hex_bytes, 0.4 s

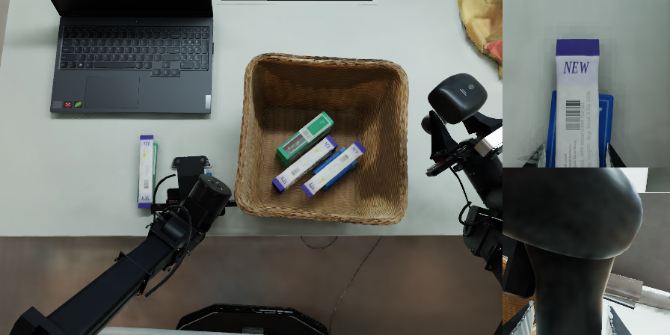R 335 689 263, -52 -17 84, 85 0 53, 46. L -108 887 154, -3 86 50, 100 0 6, 40. Camera 914, 0 97 23, 100 0 0

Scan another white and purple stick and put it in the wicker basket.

800800800800800800FD77F27FE7FF7EA7F0806C67
